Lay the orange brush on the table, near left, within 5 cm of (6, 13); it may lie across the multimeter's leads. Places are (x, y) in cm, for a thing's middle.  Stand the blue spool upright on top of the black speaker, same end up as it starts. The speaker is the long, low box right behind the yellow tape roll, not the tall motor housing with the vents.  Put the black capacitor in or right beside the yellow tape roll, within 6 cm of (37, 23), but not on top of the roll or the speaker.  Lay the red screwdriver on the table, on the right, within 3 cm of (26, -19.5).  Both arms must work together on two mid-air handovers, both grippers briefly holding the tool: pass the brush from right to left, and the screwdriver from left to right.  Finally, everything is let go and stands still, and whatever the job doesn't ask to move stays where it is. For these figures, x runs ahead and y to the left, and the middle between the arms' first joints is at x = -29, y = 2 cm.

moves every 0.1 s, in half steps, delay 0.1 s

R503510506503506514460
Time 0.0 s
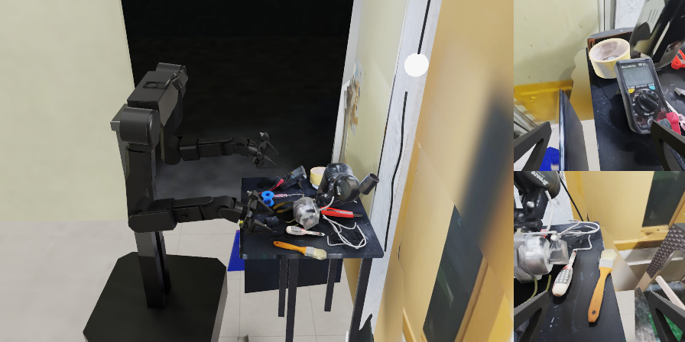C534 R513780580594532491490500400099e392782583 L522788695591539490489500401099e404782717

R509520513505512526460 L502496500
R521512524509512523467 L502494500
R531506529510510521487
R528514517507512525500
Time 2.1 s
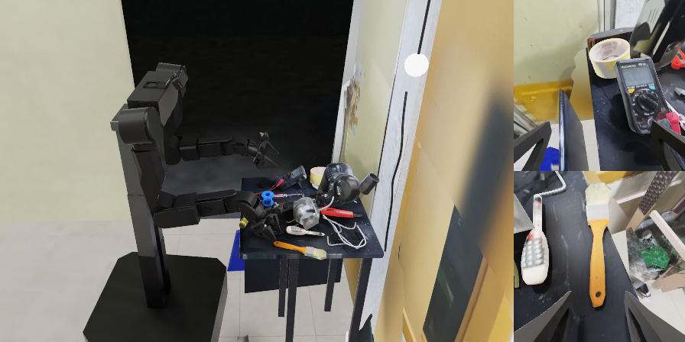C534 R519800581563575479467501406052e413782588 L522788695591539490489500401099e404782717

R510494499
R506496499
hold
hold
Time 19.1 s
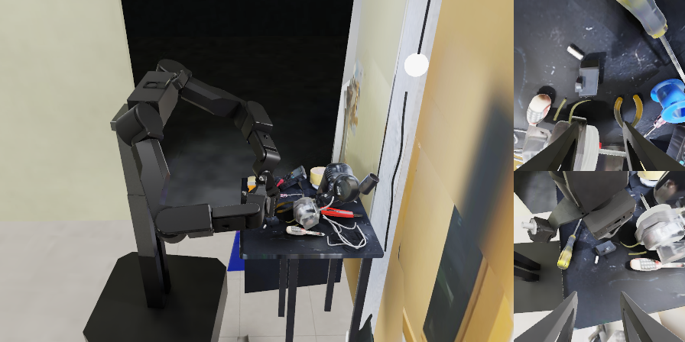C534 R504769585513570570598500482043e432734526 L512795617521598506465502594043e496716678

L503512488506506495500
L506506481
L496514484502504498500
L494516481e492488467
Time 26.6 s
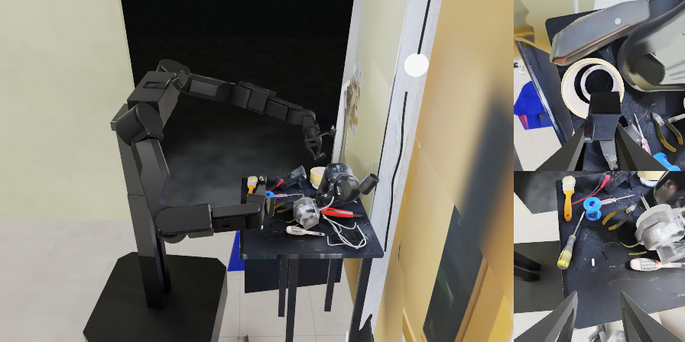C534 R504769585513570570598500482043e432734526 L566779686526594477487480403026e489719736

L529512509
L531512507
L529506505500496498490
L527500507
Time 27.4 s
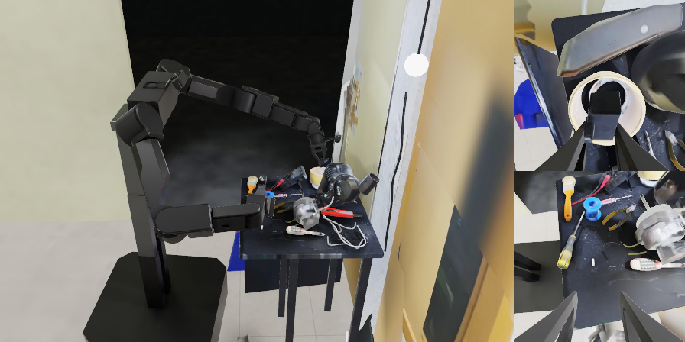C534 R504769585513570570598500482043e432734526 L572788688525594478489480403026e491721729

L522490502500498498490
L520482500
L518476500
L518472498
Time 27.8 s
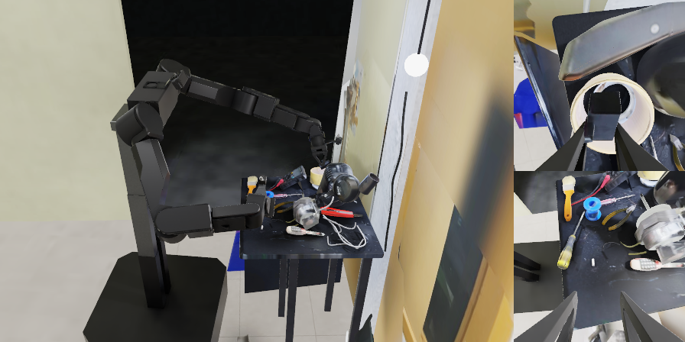C534 R504769585513570570598500482043e432734526 L573790689524594478490480403026e492721727

L518470496
L518470496
L517470494
L513474495
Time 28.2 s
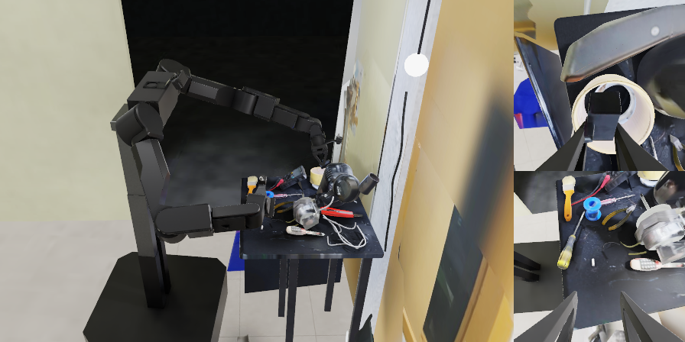C534 R504769585513570570598500482043e432734526 L574788688526594478490480403026e492721727

L506486495
hold
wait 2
L483506494499502508490
L466512487500504516490
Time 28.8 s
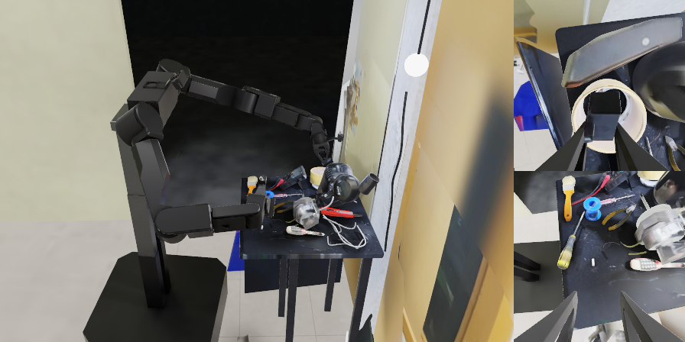C534 R504769585513570570598500482043e432734526 L574787688524594477490479403026e493720727

L476528486501502510490
L486542485
L489538491
L486546498
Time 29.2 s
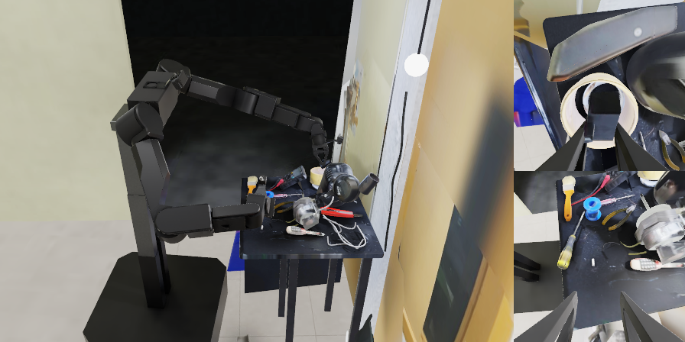C534 R504769585513570570598500482043e432734526 L572788684522595476489478403026e493720725

L488550505
L488550503
L486546501
L487536505
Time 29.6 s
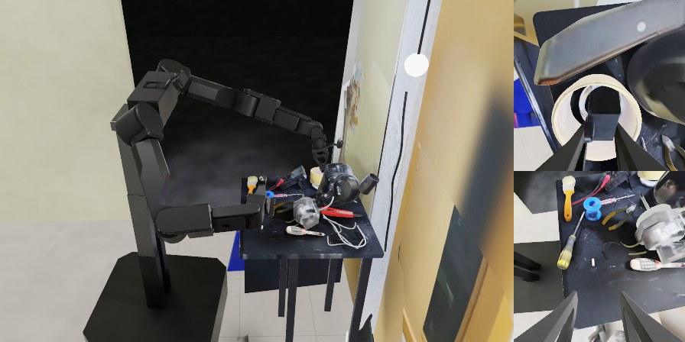C534 R504769585513570570598500482043e432734526 L573793683522595476490478403026e493722722

L489534507
L489536507
L488540503
L488540501
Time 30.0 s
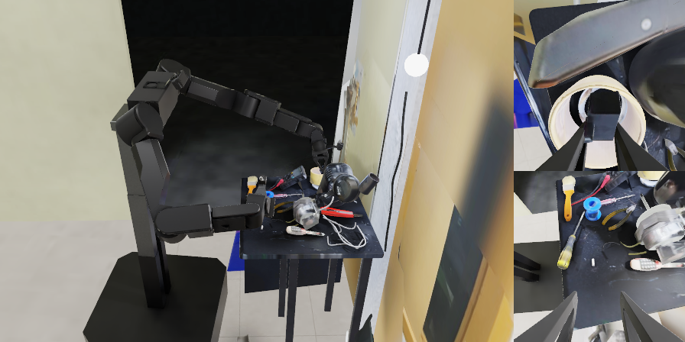C534 R504769585513570570598500482043e432734526 L573794683522595476490477403026e494722721

L487536505
L487528507
L487526509
L487526509
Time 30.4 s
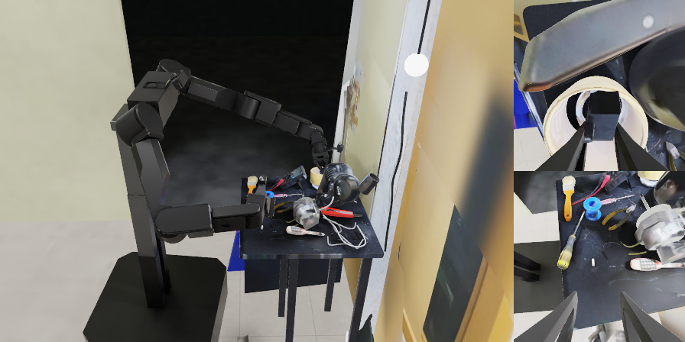C534 R504769585513570570598500482043e432734526 L573796682522595476490477403025e494723719

L487524507
L487524505
L488520505
L496510504
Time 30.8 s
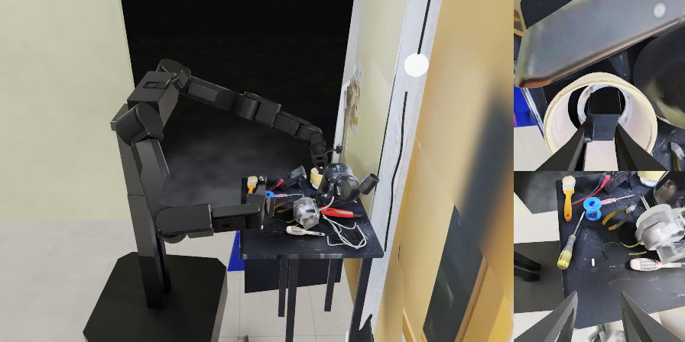C534 R504769585513570570598500482043e432734526 L571799683520595476490478403025e494724719

L500502502
hold
hold
hold
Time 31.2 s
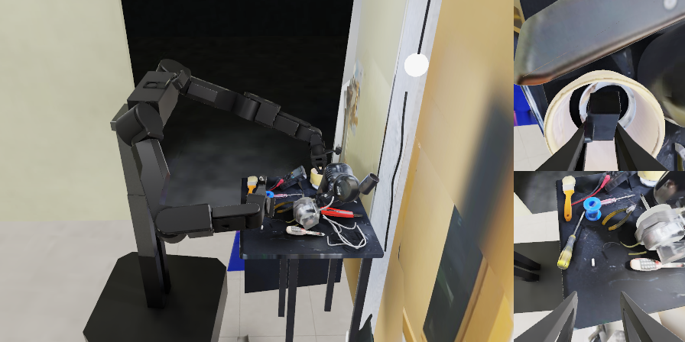C534 R504769585513570570598500482043e432734526 L571799683520595477490479403025e493724719

L500498498500500500514
L500498498500500500507
L500498498500502500505
hold
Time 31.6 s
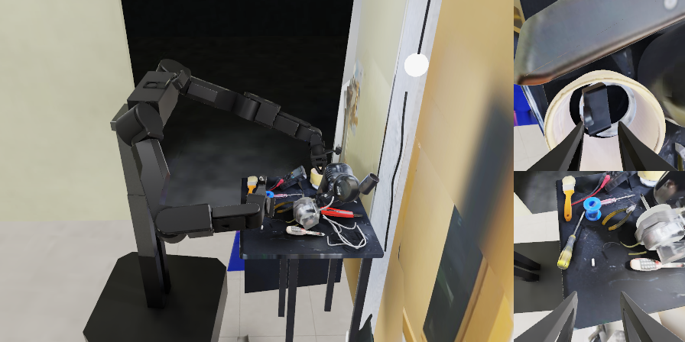C534 R504769585513570570598500482043e432734526 L571799683520595477490479403033e493724719

hold
hold
L503462510
L504424520
L507386531
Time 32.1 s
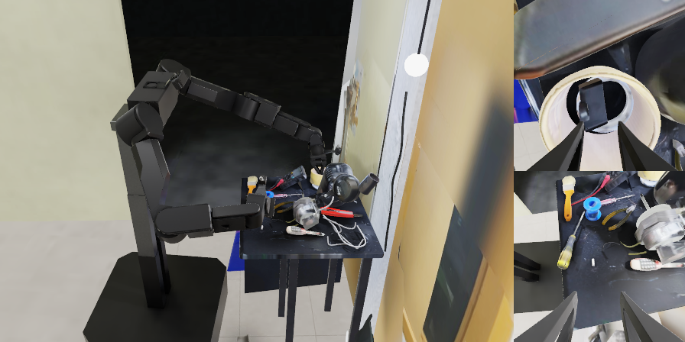C534 R504769585513570570598500482043e432734526 L569798682517596477490479403033e493723721

L515360549499498492500
L492386519498502482500
L462426482497506476500
L437456460497512476500
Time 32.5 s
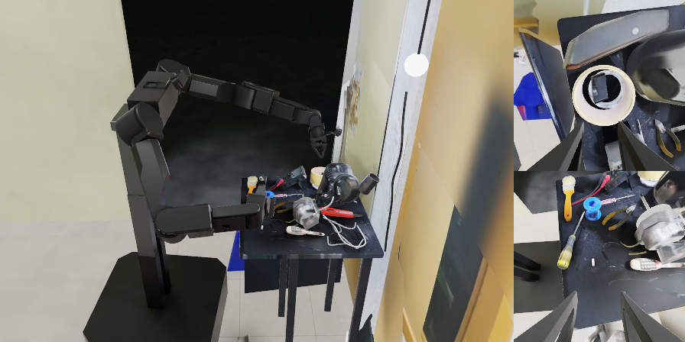C534 R504769585513570570598500482043e432734526 L569775686526594479490482402033e490718734

L427488456498510482500e461544546
L429498461500508482500e463548534
L429502457496508482500
L449498477499506486500
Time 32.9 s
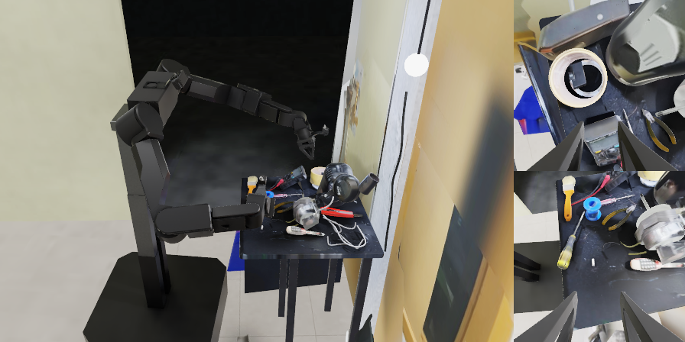C534 R504769585513570570598500482043e432734526 L556775676537590479482484403033e485725740

L450498483499504488539
L448500481502502482539
L430508469500506484526
L441514474501508492507
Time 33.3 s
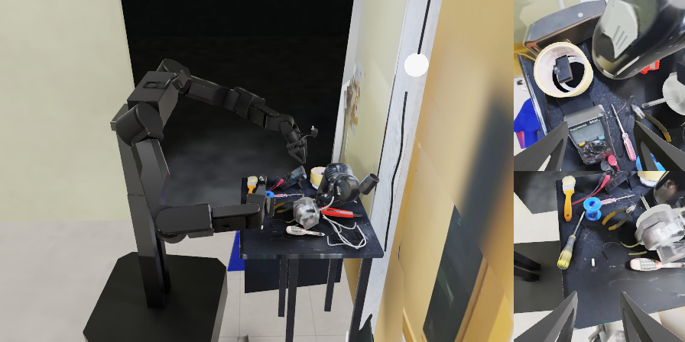C534 R504769585513570570598500482043e432734526 L547774670547585478479487403070e482729742

L445510478501506490500
L447504475502504484500
L426512462500508484500
L438516468501506490500
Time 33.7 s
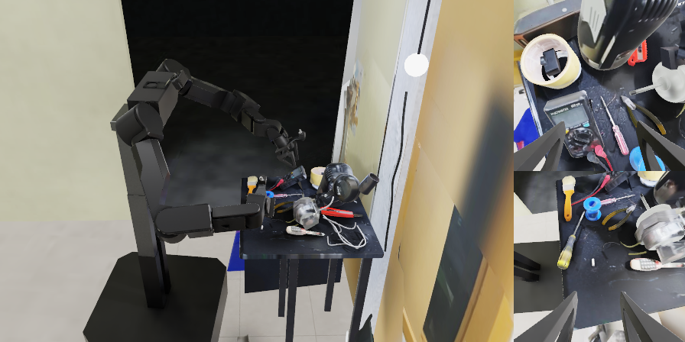C534 R504769585513570570598500482043e432734526 L538775666557579479476492403070e480734741

L440512462499508492500
L441504456500508484500
L426510448499510486500e487542471
L435516455499510494500e487538475
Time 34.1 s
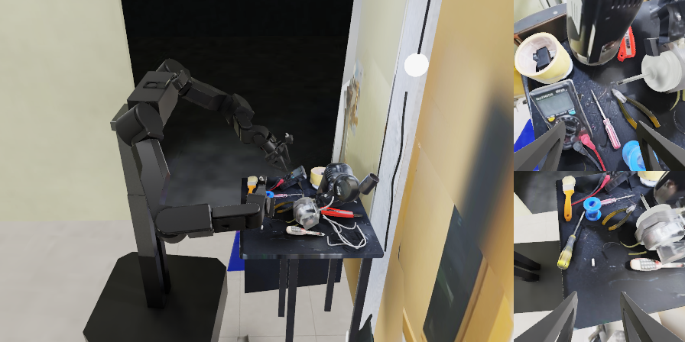C534 R504769585513570570598500482043e432734526 L528776659566572478472497404070e478739738

L440526462499506494500
L445528472500504484500
L428544465501508488500
L439540472502508496500
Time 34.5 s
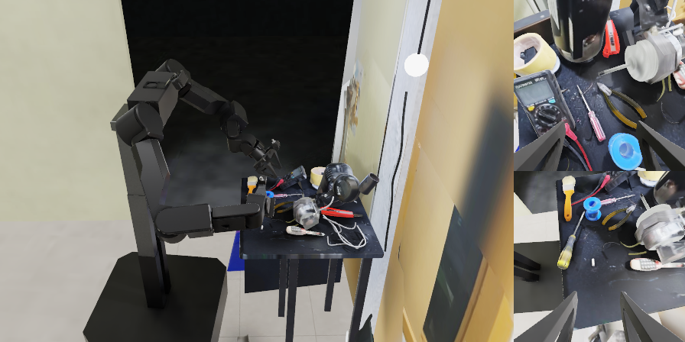C534 R504769585513570570598500482043e432734526 L518781653572565477469500405070e475746734

L458534482
L477528492
L471538495e467536495
L473536495e469534495
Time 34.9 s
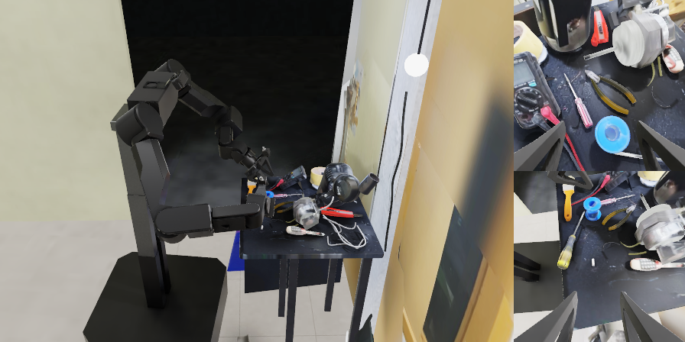C534 R504769585513570570598500482043e432734526 L511785650573564475466501406070e472751732

L482534500500498504500
L496520502
L498516504
L494516503
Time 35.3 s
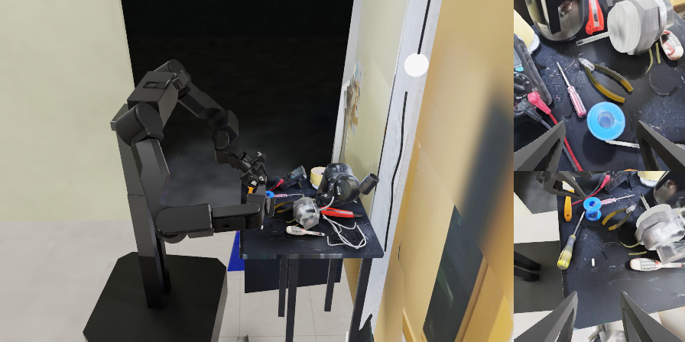C534 R504769585513570570598500482043e432734526 L508790649572565475466501406070e468755731

L494518503
L494518501
L496514502
L498510502
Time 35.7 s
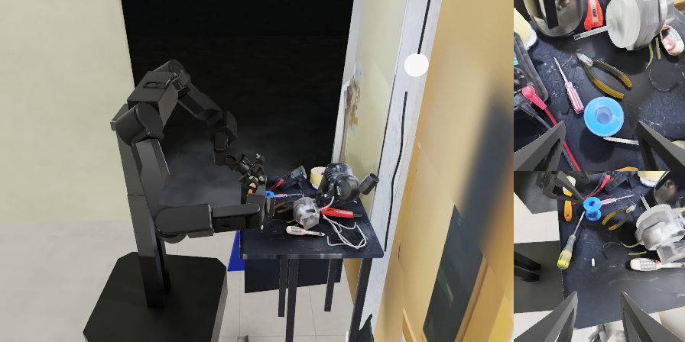C534 R504769585513570570598500482043e432734526 L507793649572565475466500406070e467757731

L502504504
L502504504
L502504504
L502504504
L502504504
hold
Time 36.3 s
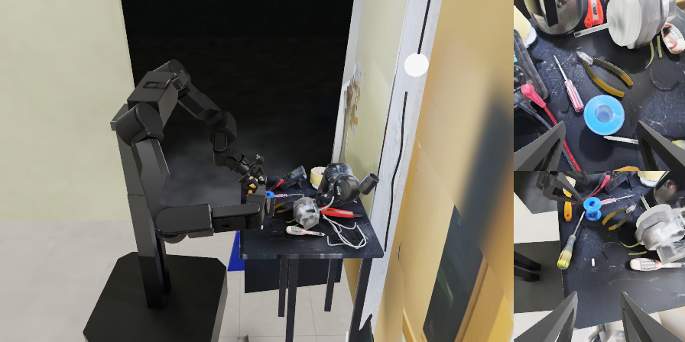C534 R504769585513570570598500482043e432734526 L507793649572565475467501406070e466757731

hold
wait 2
L507522491500500498500
L514542484
L513554489
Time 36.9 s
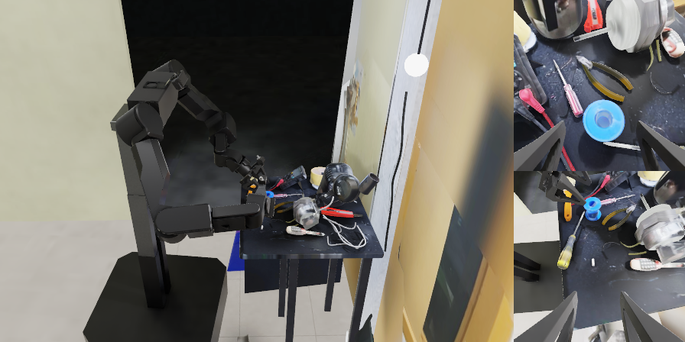C534 R504769585513570570598500482043e432734526 L508796647573563474466500406070e465759730

L518544496
L518530502
L514522501
L506516499
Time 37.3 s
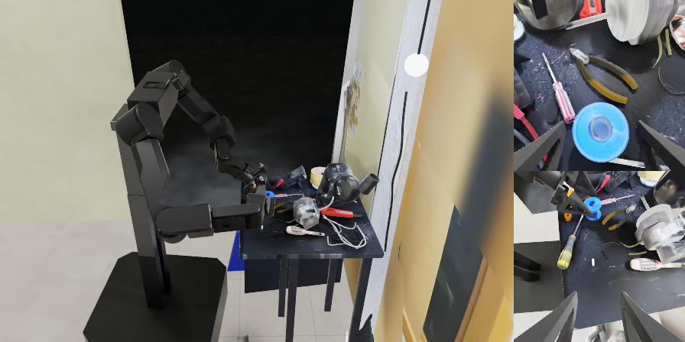C534 R504769585513570570598500482043e432734526 L511802647573564475467501406070e463761728

L504512500
L502510500
L502508500
L500504498498498502468
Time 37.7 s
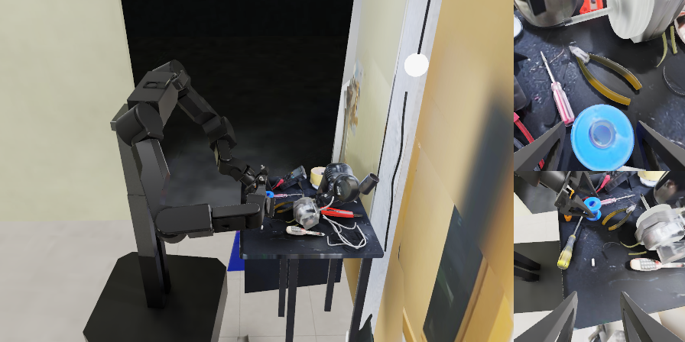C534 R504769585513570570598500482043e432734526 L512804646573564475467501406070e463762727

L498502500498498502468
L496504498498500502480
L498504500500500502488
L498504502500500502488
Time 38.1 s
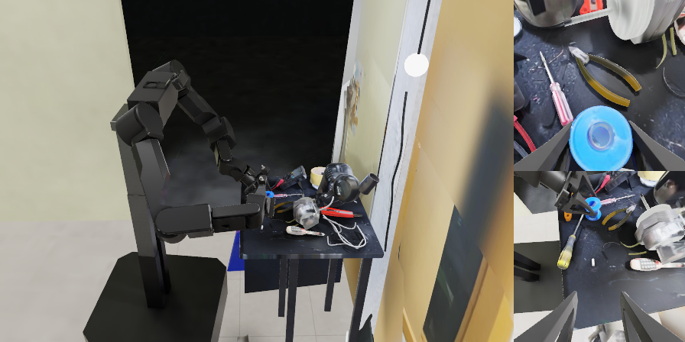C534 R504769585513570570598500482043e432734526 L513804646573564475467500405051e462762727

L498502500500500502488
L502470502
L508436499
L522396502
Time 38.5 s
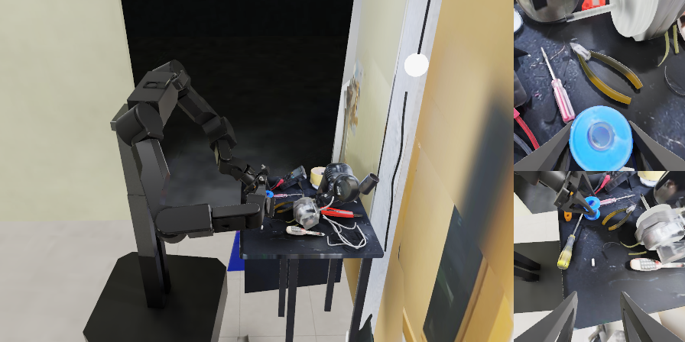C534 R504769585513570570598500482043e432734526 L511802647569569477469499405051e465759727

L545360505499502488490
L568362535499500486490e552432537
L576384552499500488490e534438553
L576422572499492492490
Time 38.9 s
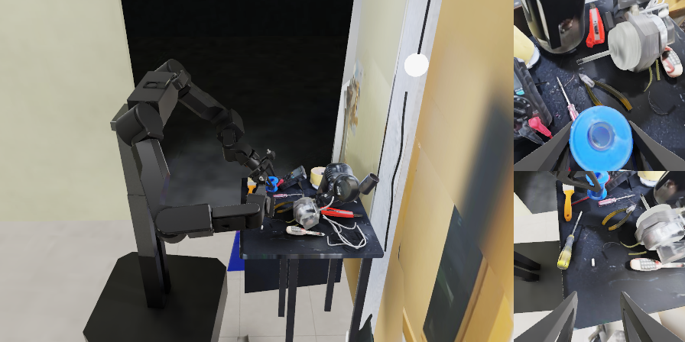C534 R504769585513570570598500482043e432734526 L519782649570567476468499405051e473751730

L573446567499494492490
L571454563499496492490
L554468551501494494490
L561470560503492492490
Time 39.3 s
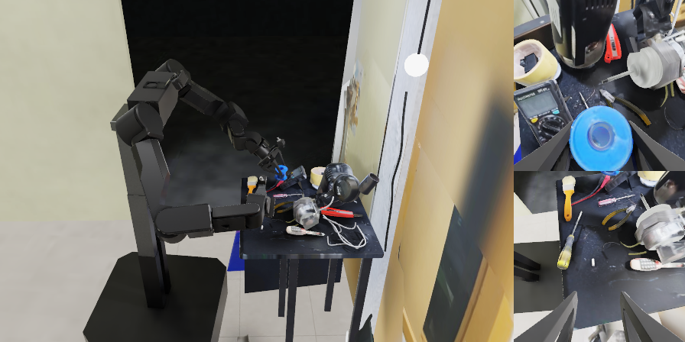C534 R504769585513570570598500482043e432734526 L528777657570567476469498405051e473746738

L565474559501496492490
L577476578503492492490
L564476570505490493490
L564476557503492494490
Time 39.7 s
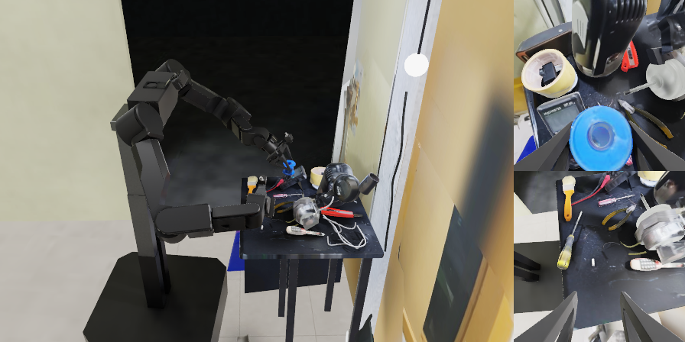C534 R504769585513570570598500482043e432734526 L538776667572566478472499404051e472743744

L570476549501496494490e500482518
L584476569503490494490
L567478565503490494490
L568480557503492494490
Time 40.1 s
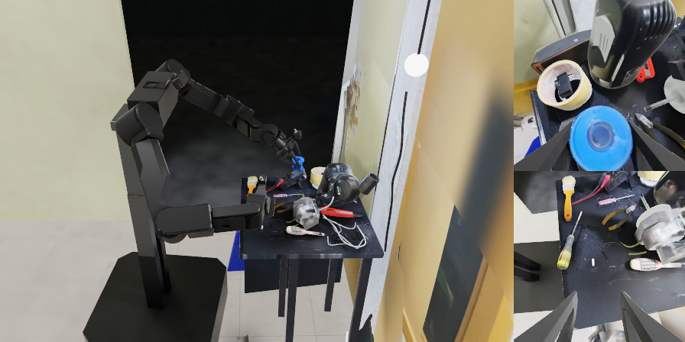C534 R504769585513570570598500482043e432734526 L547776673572566478472498404051e472741746

L578480548501494494490
L592476555503490494490
L571476543503492494490
L569478527501494494490
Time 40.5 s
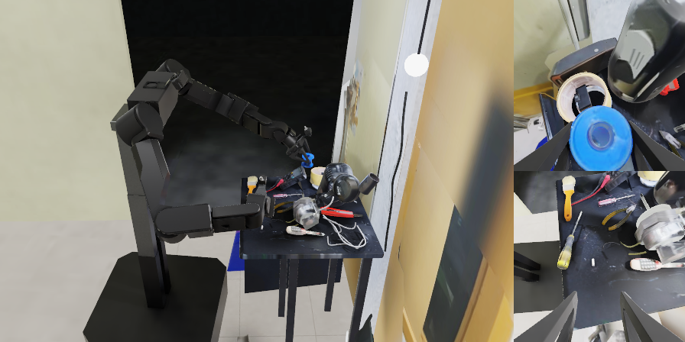C534 R504769585513570570598500482043e432734526 L559776681573566481475500403051e474738745

L576484514
L592482516500494496490
L572476518499492494490
L570482517499494494490e525490469
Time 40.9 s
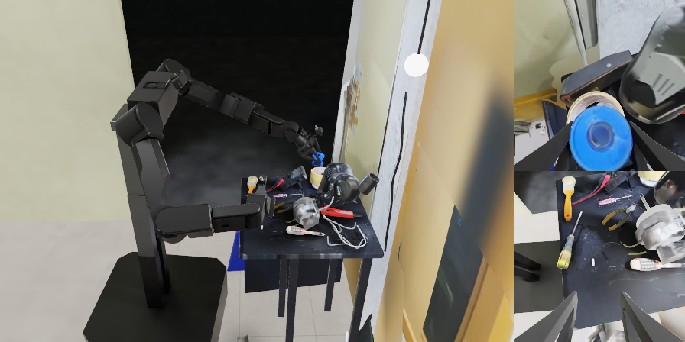C534 R504769585513570570598500482043e432734526 L571777683573566482477500403051e479735741

L575492510
L590492511502494496490
L570480513502494496490
L560492514502494496490
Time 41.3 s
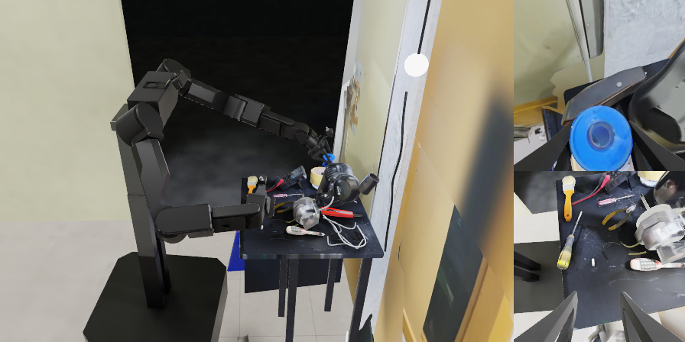C534 R504769585513570570598500482043e432734526 L583779683573566482477499403051e484734733

L556508512
L553512508
L547500505
L533488511
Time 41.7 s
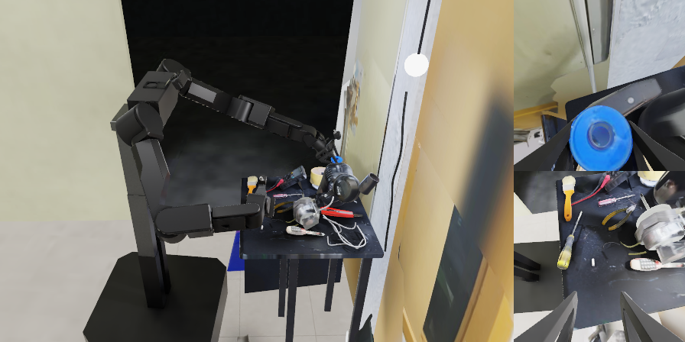C534 R504769585513570570598500482043e432734526 L590784684574565482477499403051e488732726

L523492510
L518496502
L518496496
L517492492
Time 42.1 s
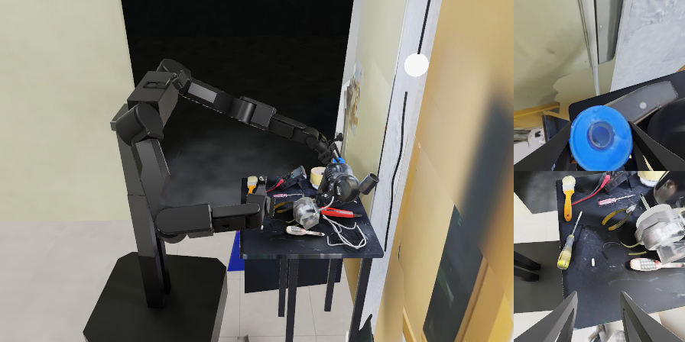C534 R504769585513570570598500482043e432734526 L592787685574565483479499402051e489731723

L513494495
L512500499
L510506499
L506506499
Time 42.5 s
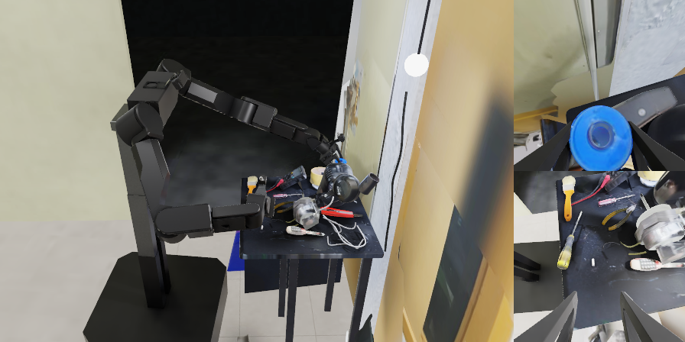C534 R504769585513570570598500482043e432734526 L594787684575564482478499402051e490730721

L504500502
hold
hold
hold
L502500502502502500537
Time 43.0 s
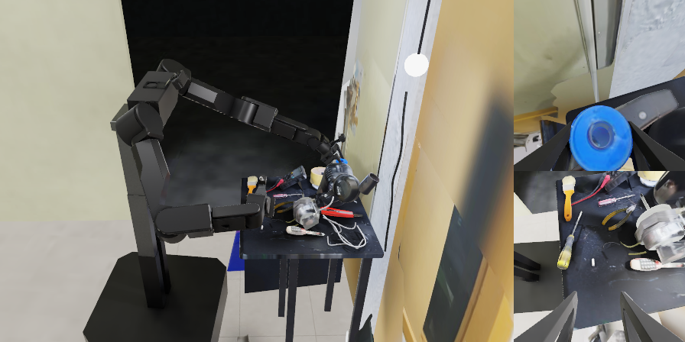C534 R504769585513570570598500482043e432734526 L595787684575564483478499402051e491730720

L502500502502500500537
L502496502502500500528
L501492494500502498509
L501494492
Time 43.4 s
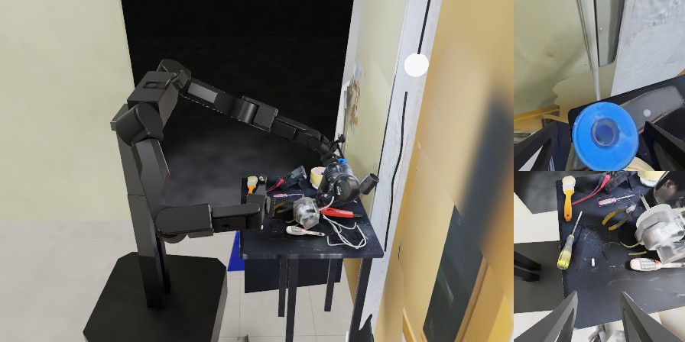C534 R504769585513570570598500482043e432734526 L594788685574565483478500402086e491729720

L502494496
L502494496
L492464499
L484434500
L459406514
L432414539
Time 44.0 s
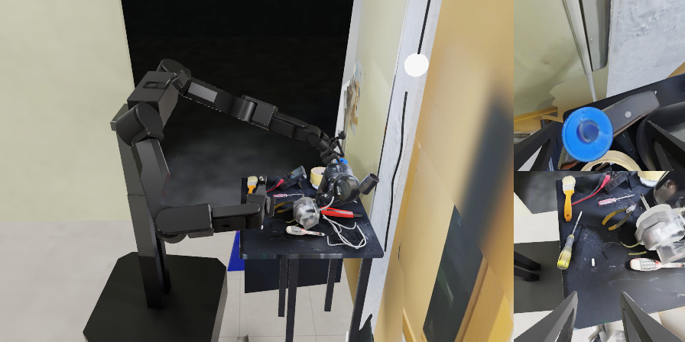C534 R504769585513570570598500482043e432734526 L591777683574565484478500402087e489730726

L416446525498498502500
L417470499499498508500
L421480480499498510500
L449484489e478520520
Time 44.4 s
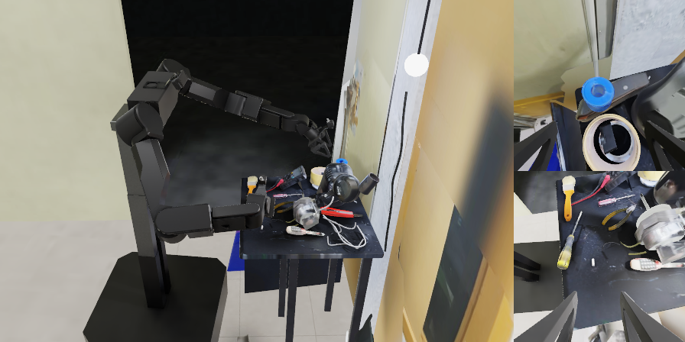C534 R504769585513570570598500482043e432734526 L577770685571569486482499402087e483731738

L454500501501494508460e481520514
L444518500500486516460
L433516477500490516462
L451510477499496510482
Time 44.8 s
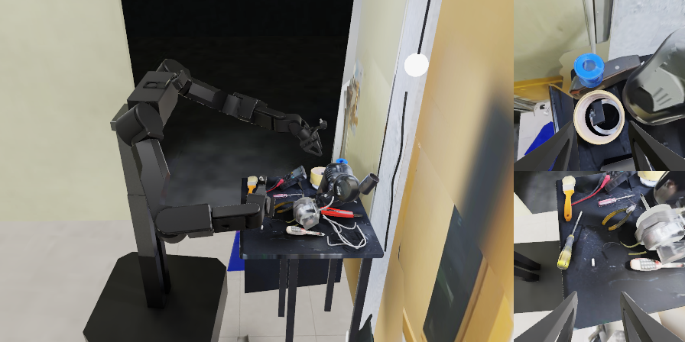C534 R504769585513570570598500482043e432734526 L565770683564576492490497401039e481734739

L450516467501498510500
L440522464502494516500
L430528449500496518500
L449520459499498512500
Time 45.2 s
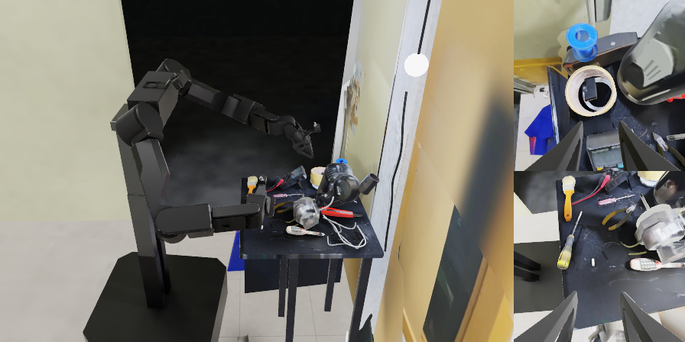C534 R504769585513570570598500482043e432734526 L557773678558581495495497400035e481736737

L452520465501496512500
L443522472502490516500
L433524455500494518500
L454514461499498510500
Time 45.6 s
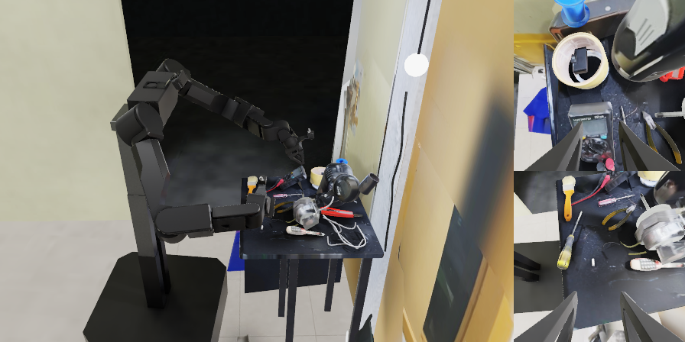C534 R504769585513570570598500482043e432734526 L545777671548588499503497400035e482738732

L456514466501498510500
L447518472501492514500
L437520458502492516500
L456510462501498510500
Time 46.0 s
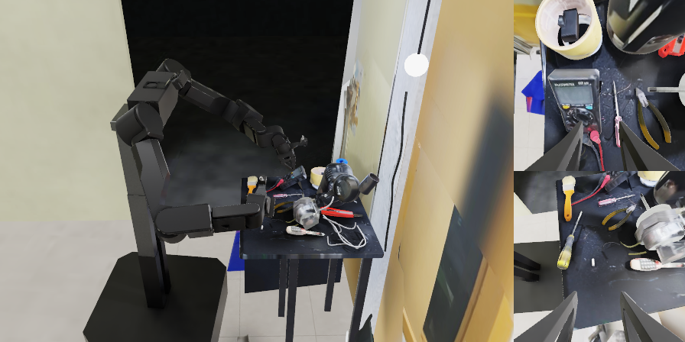C534 R504769585513570570598500482043e432734526 L533782665537593502510498400035e484738726

L462512468501498510500e519482472
L461518474501490512500e521480470
L458520466501494512500
L468516467499496508500
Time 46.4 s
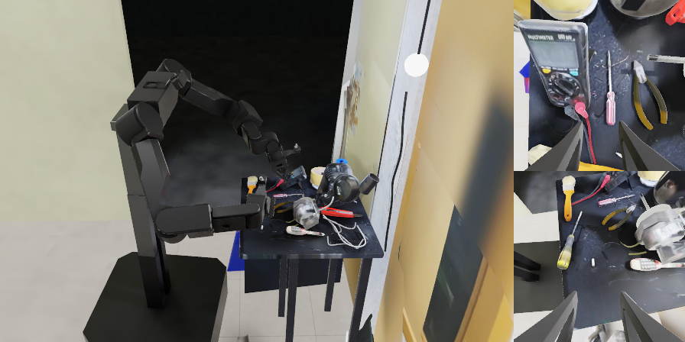C534 R504769585513570570598500482043e432734526 L524786659529596504514499401035e487737721

L483526488501496506500
L490538499e495512492
L492544503503496506500e491516493
L490538503502498504500
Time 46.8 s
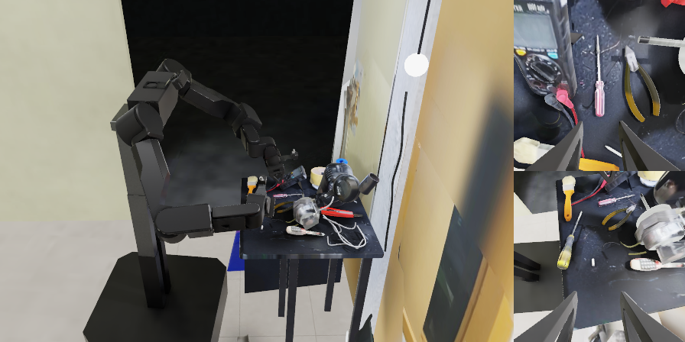C534 R504769585513570570598500482043e432734526 L522790656527596503515499401035e487739717

L490534501500496504500
L492530503500496504500
L500522502
L500518502
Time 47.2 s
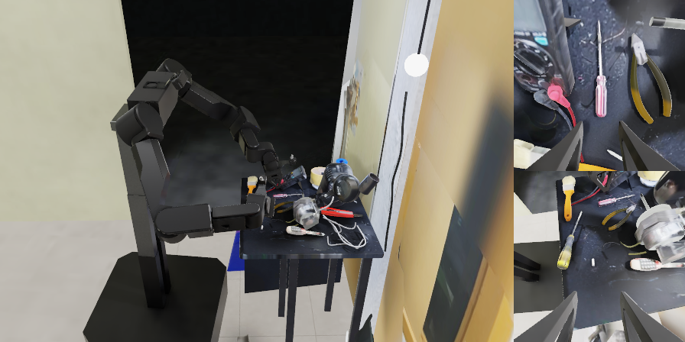C534 R504769585513570570598500482043e432734526 L521795655525597504515500401035e485742716

L498520502500496504500
L496522502
L498516504
L498512504
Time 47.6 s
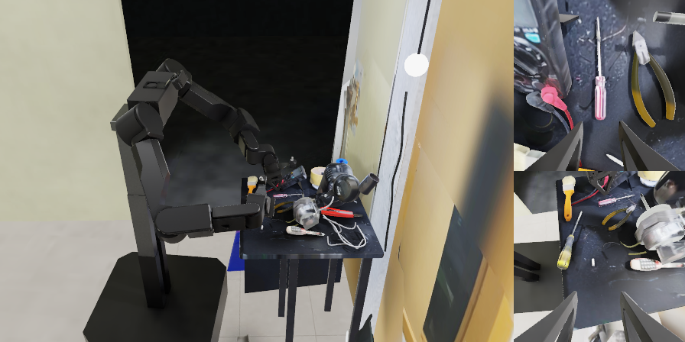C534 R504769585513570570598500482043e432734526 L520798655524597505515501401035e484743715

L500508504
L500506502
L500506502
L500506502
L498506504
